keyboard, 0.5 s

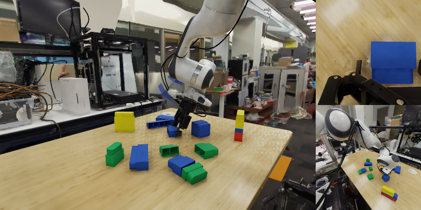R 77 301 787, -42 91 -4, -11 0 99, 87. Camera 316, 0 21 98, 100 1 0

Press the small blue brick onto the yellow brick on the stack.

> f1 s2 x40
